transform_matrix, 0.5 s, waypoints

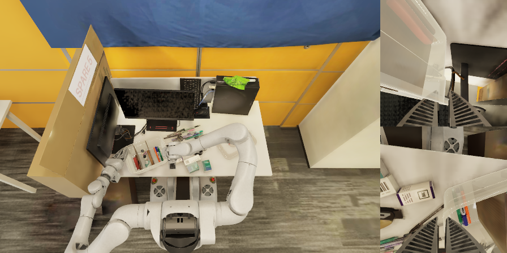R 432 86 115, 33 17 -93, -10 98 14, 11. L 465 368 122, 88 -24 -42, 16 97 -21, 17. Camera -130 -25 1473, 49 -2 -87, -3 -100 1
right matrix: -0.938 -0.103 0.332 0.432 -0.047 0.984 0.170 0.086 -0.344 0.144 -0.928 0.115; gripper: 0.011
left matrix: -0.453 0.162 0.877 0.465 -0.112 0.965 -0.236 0.368 -0.884 -0.205 -0.419 0.122; gripper: 0.017

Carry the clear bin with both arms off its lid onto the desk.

right matrix: -0.939 -0.112 0.325 0.428 -0.056 0.982 0.178 0.088 -0.339 0.149 -0.929 0.109; gripper: 0.005
left matrix: -0.456 0.161 0.875 0.465 -0.106 0.967 -0.233 0.369 -0.884 -0.199 -0.424 0.118; gripper: 0.011
